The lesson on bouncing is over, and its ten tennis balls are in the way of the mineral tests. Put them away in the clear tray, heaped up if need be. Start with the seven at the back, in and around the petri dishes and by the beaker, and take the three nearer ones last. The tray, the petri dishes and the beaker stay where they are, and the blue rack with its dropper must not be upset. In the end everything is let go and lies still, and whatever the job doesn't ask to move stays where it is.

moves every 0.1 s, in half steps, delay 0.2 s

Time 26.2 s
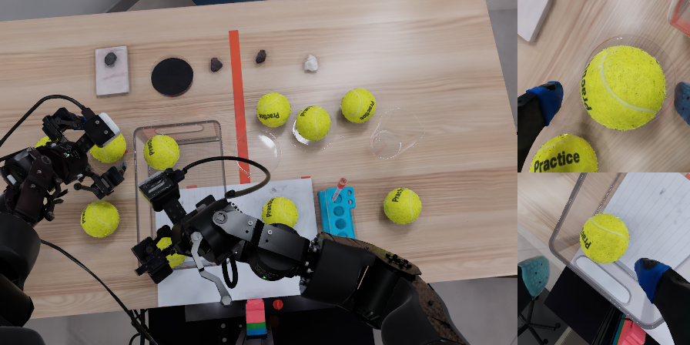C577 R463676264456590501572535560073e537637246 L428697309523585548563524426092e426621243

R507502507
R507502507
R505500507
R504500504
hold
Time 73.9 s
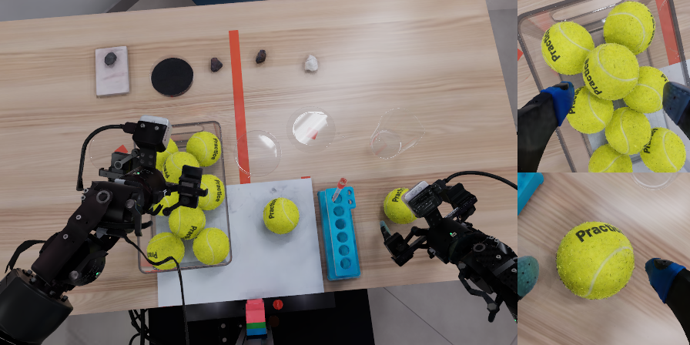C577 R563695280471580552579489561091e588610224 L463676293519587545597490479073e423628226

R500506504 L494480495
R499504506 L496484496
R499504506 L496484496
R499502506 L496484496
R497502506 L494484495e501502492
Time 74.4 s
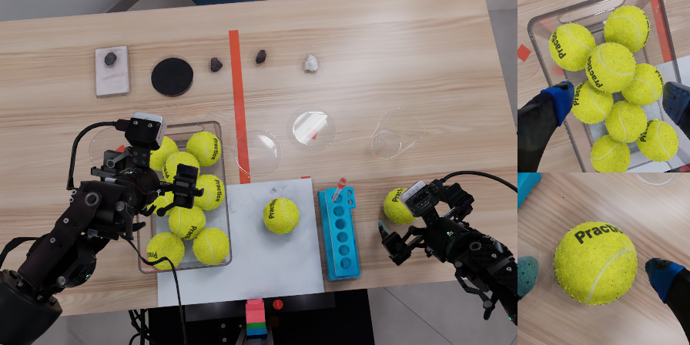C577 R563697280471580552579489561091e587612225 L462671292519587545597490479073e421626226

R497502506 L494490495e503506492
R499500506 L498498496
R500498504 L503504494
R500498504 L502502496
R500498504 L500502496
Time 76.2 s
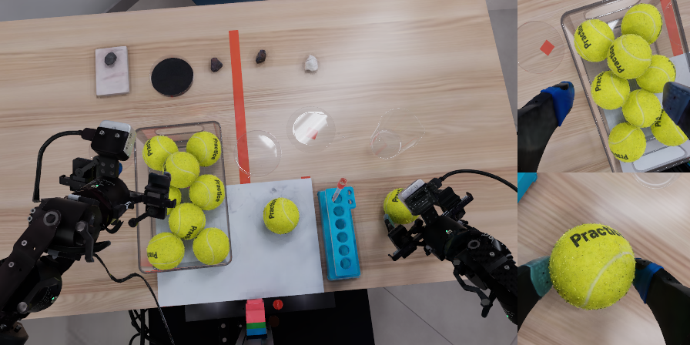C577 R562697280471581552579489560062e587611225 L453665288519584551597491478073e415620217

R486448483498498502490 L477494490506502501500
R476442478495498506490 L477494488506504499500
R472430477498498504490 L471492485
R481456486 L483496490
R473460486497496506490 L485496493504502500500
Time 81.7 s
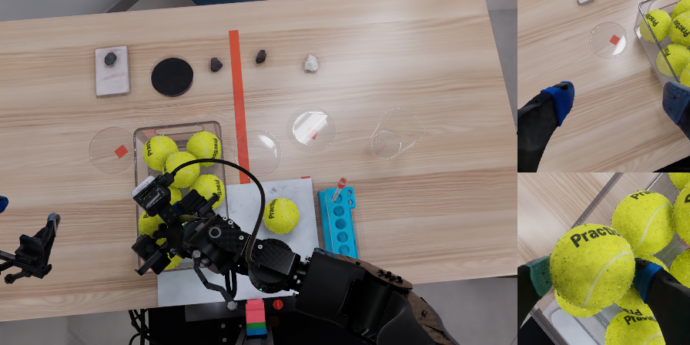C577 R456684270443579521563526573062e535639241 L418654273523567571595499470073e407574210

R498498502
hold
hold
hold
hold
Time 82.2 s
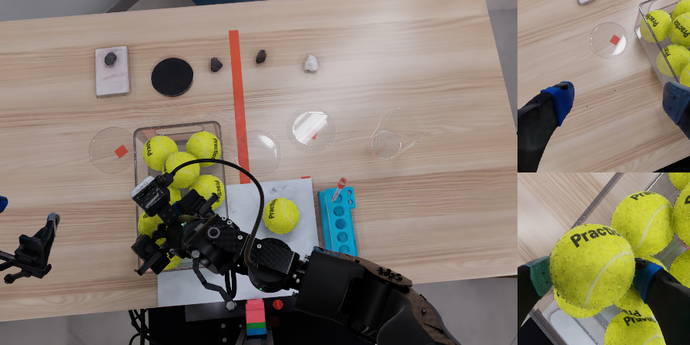C577 R455685271443579521563526573062e535639242 L418654273523567571595499470073e407574210

R500498502500500500514
R500498502500500500511
R500500500500500500508
hold
hold
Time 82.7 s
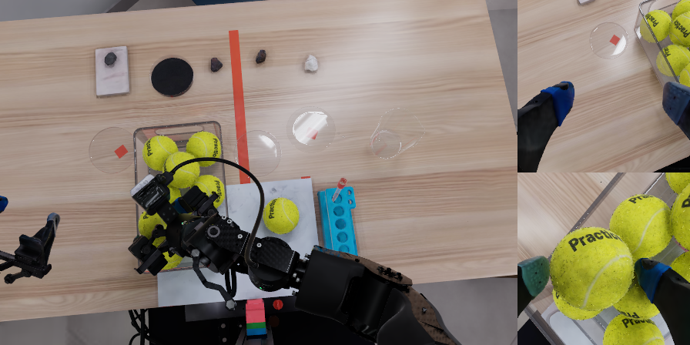C577 R455684271443579522563526573073e535639242 L418654273523567571595499470073e407574210

hold
R518472498499490490500
R536442499500480478500
R551436513504480478500
R561454514504480480500
R556478507502486482500
R555490511503486484500
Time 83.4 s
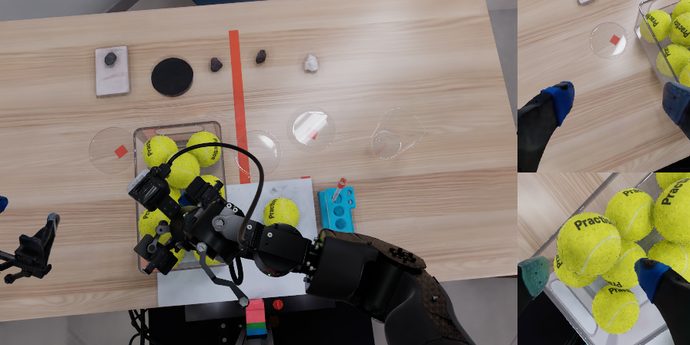C577 R463675271451586515557518580073e539636248 L418654273523567571595499470073e407574210

R564498508503484484500
R575504513504486480500
R571506510506484480500
R572510508506480482500
R568514504504484482500
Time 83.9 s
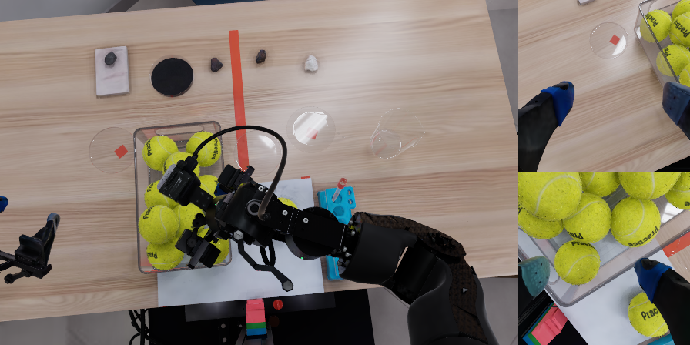C577 R478674273463592512548508587073e549632252 L418654273523567571595499470073e407574210

R568516504506484482500e537492491
R564518502506480482500
R562520500503484484500
R536510501503492490500
R528510501503492492500
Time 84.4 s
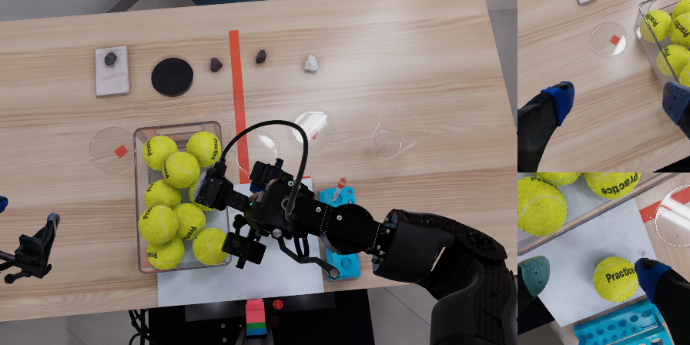C577 R494678274475596510534499594073e558629252 L418654273523567571595499470073e407574210

R530512501503490494500
R534514503503492492500
R528512505503494494500
R520510502502494496500
R520508502503496494500e505506486
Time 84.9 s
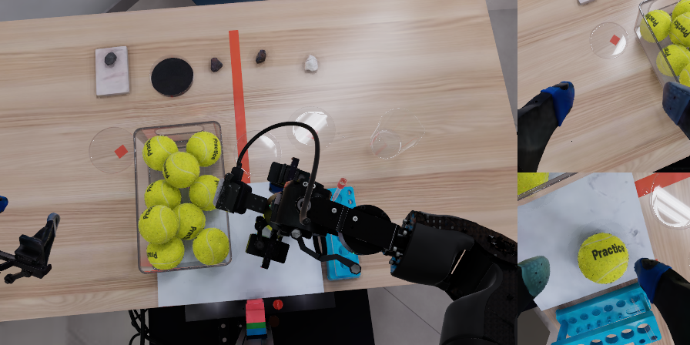C577 R502681275480597510528495596073e563628251 L418654273523567571595499470073e407574210

R516508501500496496500e503506486
R516506499500498496500
R516506503
R516506503500498496500
R508504501
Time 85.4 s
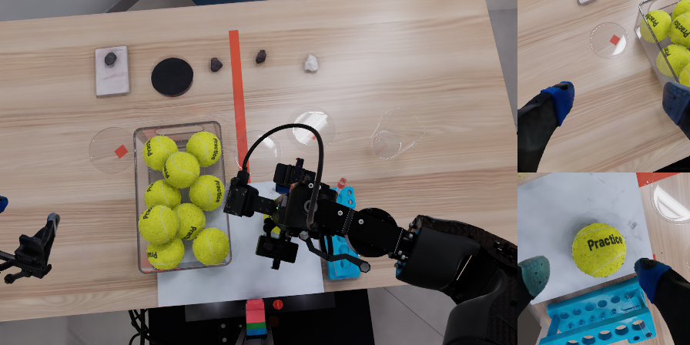C577 R506682275483598511524493597073e564628249 L418654273523567571595499470073e407574210

R506502501
R506502501
R504500502
hold
hold
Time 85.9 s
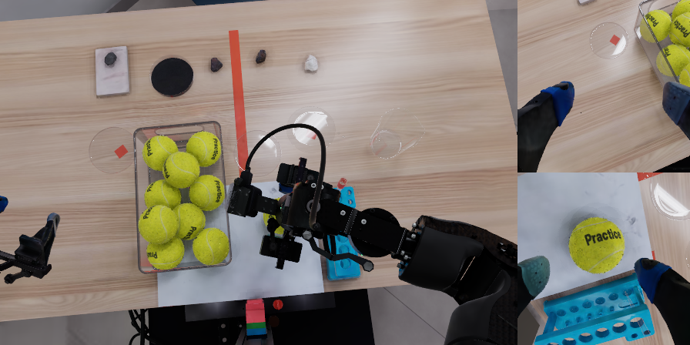C577 R507683275483598511523493597073e565628249 L418654273523567571595499470073e407574210

R504526502500500500519
R506544505502500500519
R508552499500500498511
R503532494
R498524496e488518483
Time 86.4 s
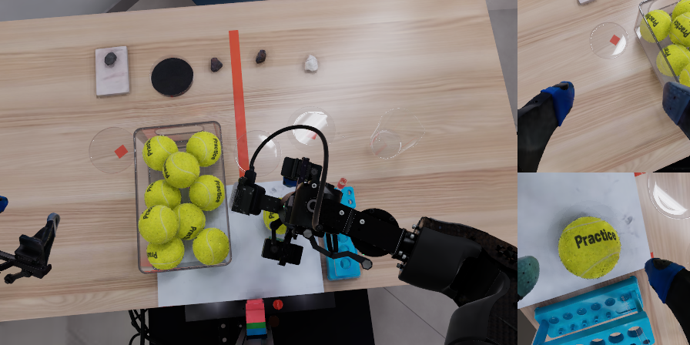C577 R508688277484598513523492597091e565628248 L418654273523567571595499470073e407574210

R498524500e488518481
R498524498
R500518502
R496516502
R496516500
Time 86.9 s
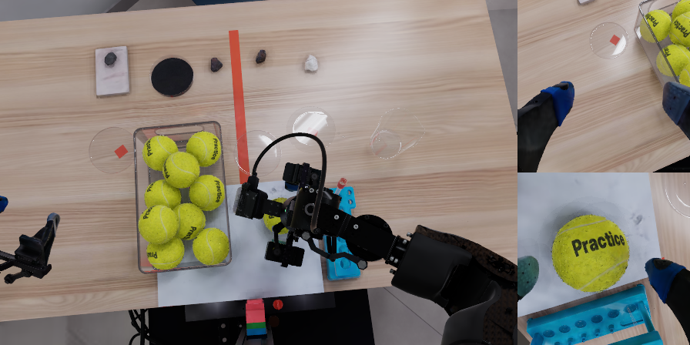C577 R509694276484598512523492597091e563631245 L418654273523567571595499470073e407574210

R496516498
R498516498
R496512496
R496506496e493510489
R494502495e493508489
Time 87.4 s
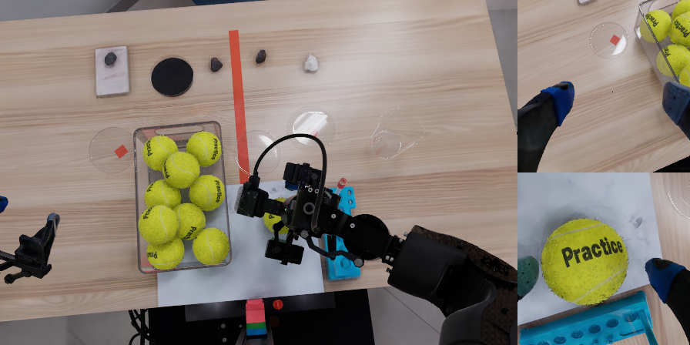C577 R510698277484598512523492597091e562631245 L418654273523567571595499470073e407574210

R494500497
hold
hold
hold
hold
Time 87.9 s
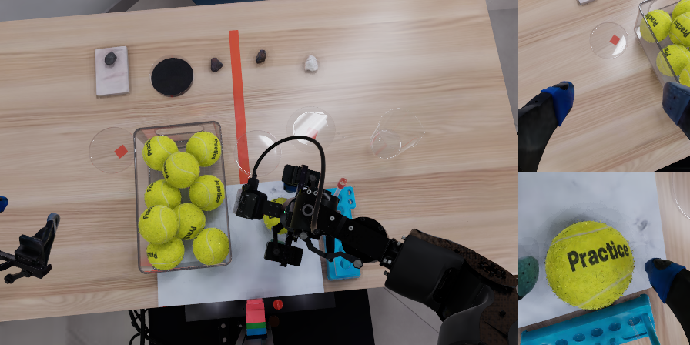C577 R509698276483598512522492597091e562632244 L418654273523567571595499470073e407574210

hold
R500500500500500498460
R500500500500500500460
R500500500500500500470
R502500502500500500486
R502500502500500500486
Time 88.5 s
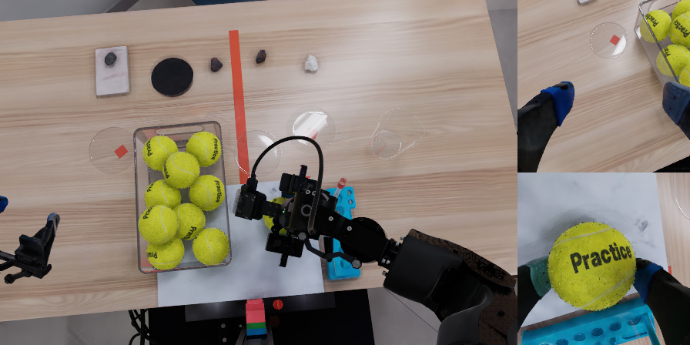C577 R509698276484598512522492597062e561633244 L418654273523567571595499470073e407574210

R502500502500500500486
R492468501
R482436500
R458408502503500508490
R449400505505502511490
R432408502505500516490
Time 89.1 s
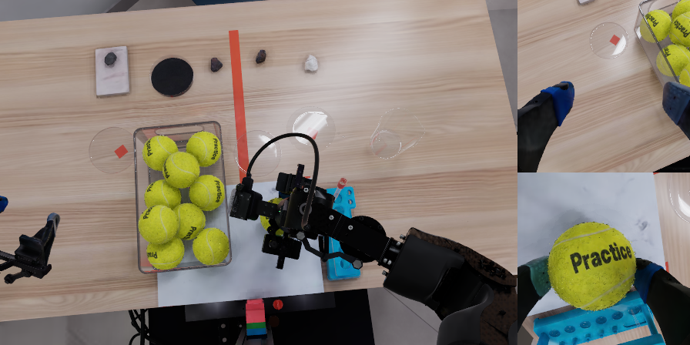C577 R507691275484598510522493597062e561632245 L418654273523567571595499470073e407574210

R413416502504500520490
R412446498504502520490
R418470501504502520490
R440488499503500516490e474496520
R450512497503502512490e481498514
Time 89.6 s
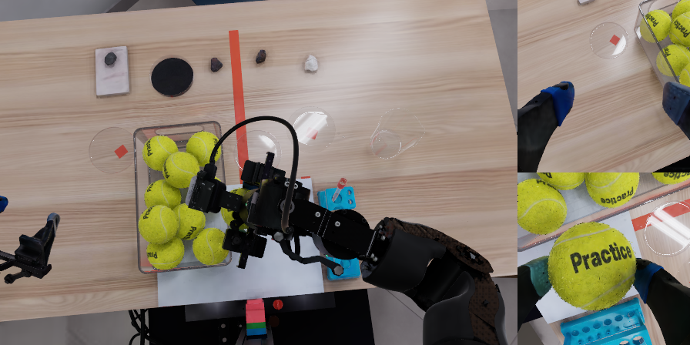C577 R490673275472595514525494597062e554633249 L418654273523567571595499470073e407574210

R456528500503500510490
R460530496501500508490
R476532494
R487532493498498504490
R495530493
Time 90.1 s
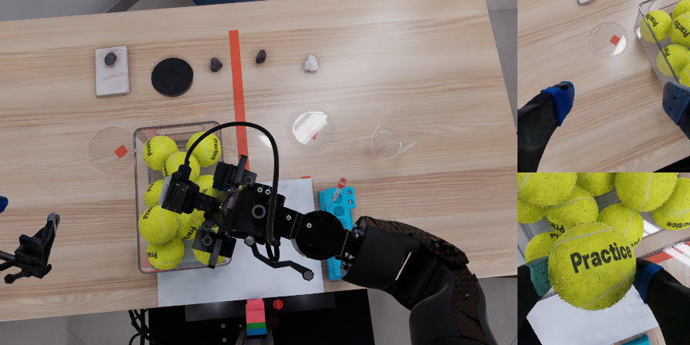C577 R478677276462591517528494596062e549634250 L418654273523567571595499470073e407574210

R496524496
R494518495
R492516495502498502490e491510485
R495516493e493510483
R497518494
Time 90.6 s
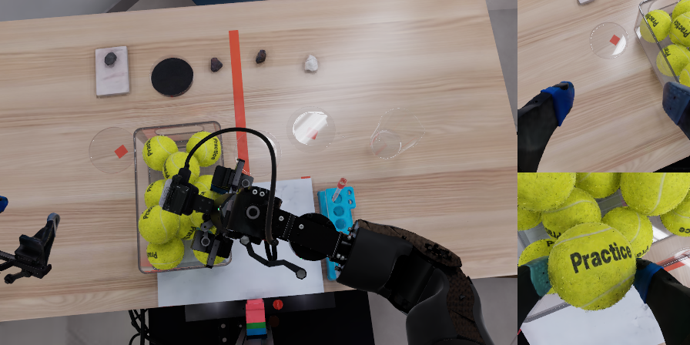C577 R477682276461590516528495596062e548635249 L418654273523567571595499470073e407574210

R498514500
R500508500
R502504498
R500504498
R500504498
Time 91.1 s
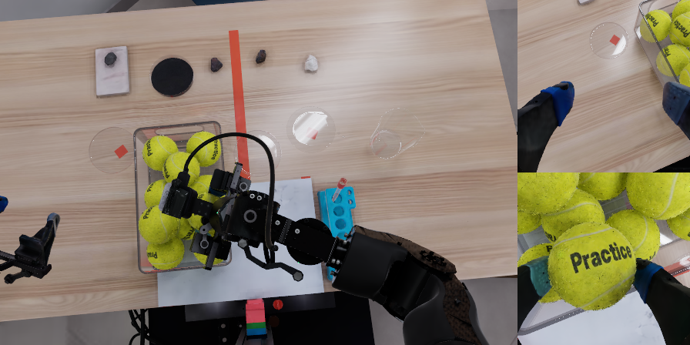C577 R476685276460590516528495596062e547636247 L418654273523567571595499470073e407574210

R502502498
R500500498
hold
R502502498500500500514
R500502498500500500511
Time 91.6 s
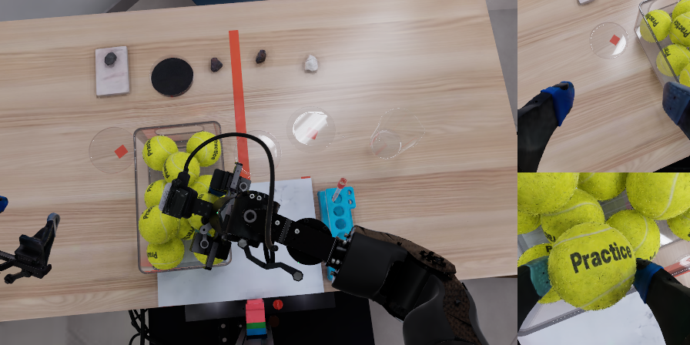C577 R476685276460590516528495596062e547636247 L418654273523567571595499470073e407574210

R498500498500500500508
hold
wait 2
R522460498502508504500
R545420494503516506500
R560398497505520511500
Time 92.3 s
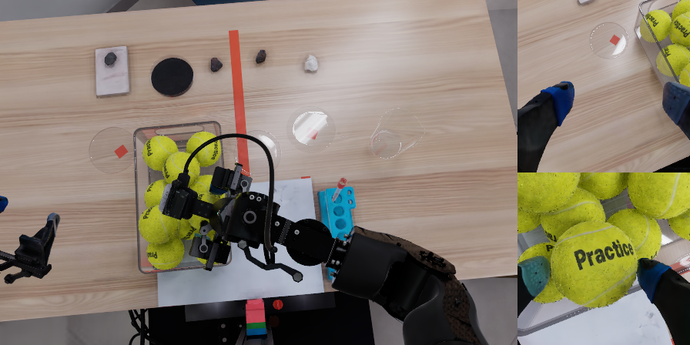C577 R477684275460590517528495596073e548636246 L418654273523567571595499470073e407574210

R565398496505520511500
R571400494507520511500
R569400494507520513500
R540438498505512509500
R512476501
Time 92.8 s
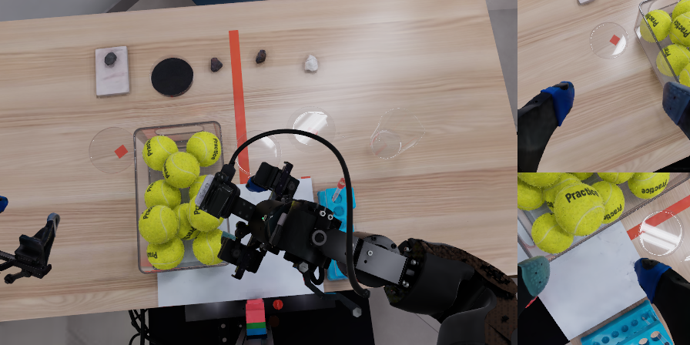C577 R492662273458587527544494590073e562633243 L418654273523567571595499470073e407574210

hold
hold
hold
hold
hold
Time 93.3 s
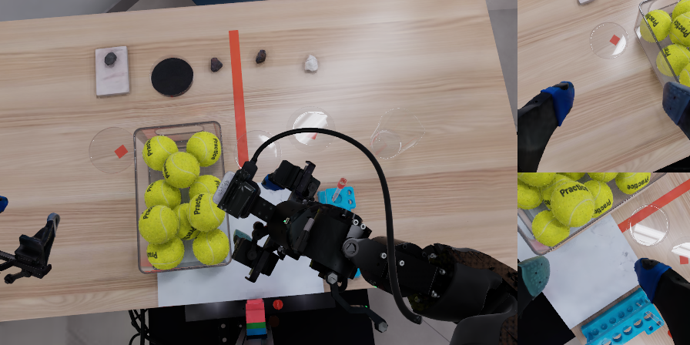C577 R496657273457585530547493588073e566631242 L418654273523567571595499470073e407574210

hold
hold
hold
hold
hold
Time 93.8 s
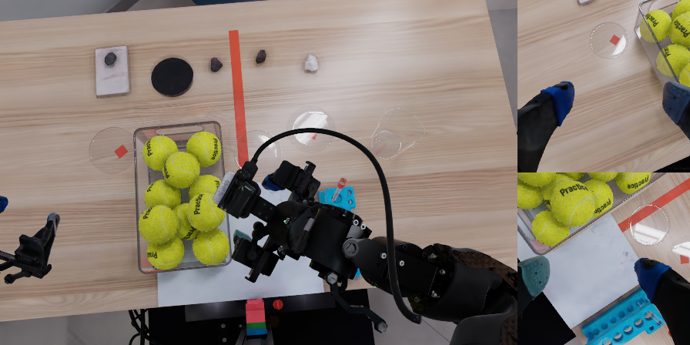C577 R496657273457585530547493588073e566631242 L418654273523567571595499470073e407574210

hold
hold
hold
hold
hold
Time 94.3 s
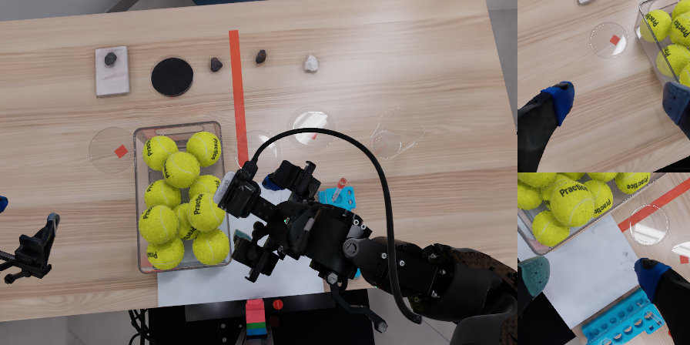C577 R496657273457585530547493588073e566631242 L418654273523567571595499470073e407574210

done
